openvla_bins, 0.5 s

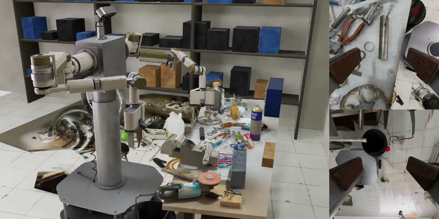R -135 144 1554, -1 94 35, -32 33 -89, 84. L 232 53 2104, -2 100 -8, -100 -2 3, 84. Camera 867, 0 -94 -34

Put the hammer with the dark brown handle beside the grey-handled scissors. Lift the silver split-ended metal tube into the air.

128 128 128 128 128 128 255 128 134 128 125 134 126 255
